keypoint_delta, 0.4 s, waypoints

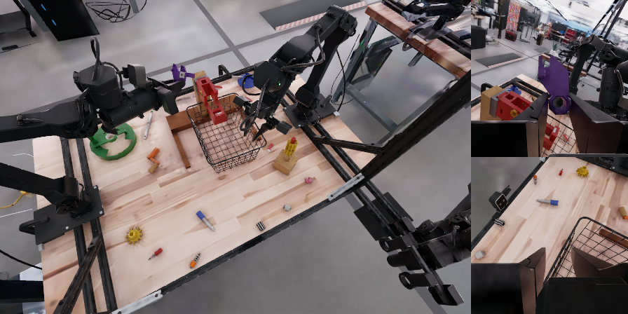R 49 549 390, -43 76 -48, -80 -9 59, 25. L -146 411 457, 71 11 69, 69 -32 -65, 19. Camera 774, 1 87 50, 100 -1 0

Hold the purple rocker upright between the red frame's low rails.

R500500500504500497496500503 L512531482521484460555468443
